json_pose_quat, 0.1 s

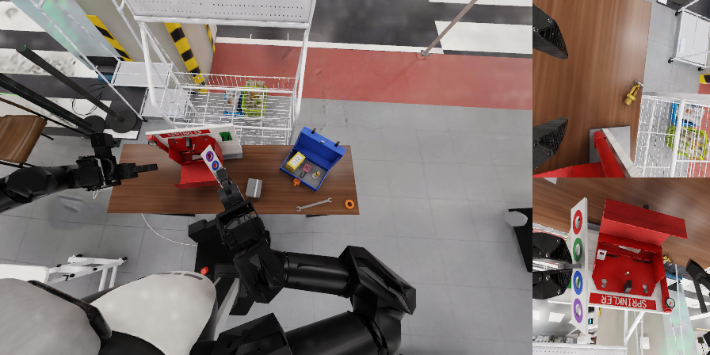R 402 -100 308, 74 42 -53, 47 24 85, 6. L 458 272 157, 40 4 -92, 13 -99 1, 77. Camera 240 -253 854, 26 0 -97, 2 -100 0
{"right": {"position": [0.402, -0.100, 0.308], "rotation": [0.241, 0.450, 0.750, 0.421], "gripper": 0.006}, "left": {"position": [0.458, 0.272, 0.157], "rotation": [0.009, -0.977, -0.067, -0.204], "gripper": 0.077}}

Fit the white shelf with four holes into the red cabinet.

{"right": {"position": [0.404, -0.083, 0.303], "rotation": [0.253, 0.395, 0.795, 0.385], "gripper": 0.000}}
